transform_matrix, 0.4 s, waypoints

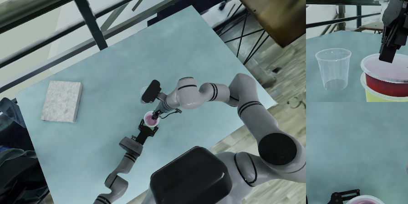R 303 -80 102, 16 24 -96, 49 -86 -14, 3. L 283 -45 28, 47 -81 -34, -87 -50 0, 56. Camera 167 14 855, 24 -14 -96, -52 -86 0
right matrix: 0.856 0.492 0.159 0.303 0.449 -0.860 0.244 -0.080 0.256 -0.137 -0.957 0.102; gripper: 0.003
left matrix: 0.167 -0.866 0.472 0.283 -0.296 -0.501 -0.814 -0.045 0.941 -0.004 -0.340 0.028; gripper: 0.056

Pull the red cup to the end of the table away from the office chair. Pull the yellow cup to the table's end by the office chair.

right matrix: 0.856 0.492 0.159 0.303 0.449 -0.859 0.245 -0.079 0.258 -0.138 -0.956 0.192; gripper: 0.001
left matrix: 0.168 -0.865 0.473 0.283 -0.298 -0.502 -0.812 -0.045 0.940 -0.004 -0.342 0.028; gripper: 0.053
